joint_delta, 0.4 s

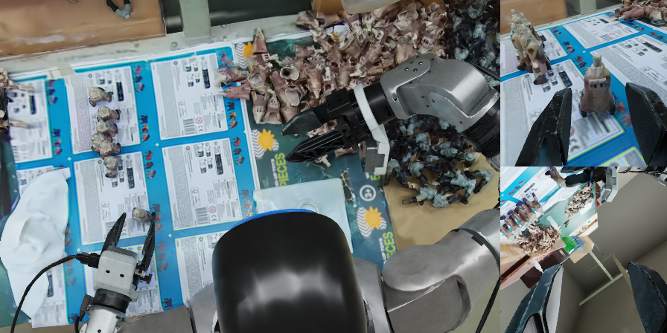R joints -51 -70 35 -11 -95 -52 -54, 216 -50 209, -16 92 -37, -77 11 62, 47. L joints 28 56 -32 3 -24 -50 6, 179 178 38, 89 -40 -20, -43 -90 -10, 37. Camera 15 39 1004, 22 -4 -97, -18 -98 0

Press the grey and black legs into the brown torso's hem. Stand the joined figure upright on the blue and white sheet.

R500500500500500500500501 L632569545451511414534511
